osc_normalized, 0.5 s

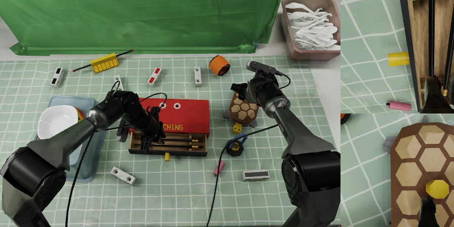R 451 -282 103, 40 -14 -91, -37 -93 -1, 38. L 298 21 91, -8 -36 -93, 98 -20 -1, 16. Camera 6 -30 848, 45 2 -89, 2 -100 -2

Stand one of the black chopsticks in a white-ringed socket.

[0.000, 0.000, 0.000, 0.000, 0.000, 0.000, 0.23, 0.027, 0.011, -0.052, -0.065, 0.088, 0.189, 0.70]
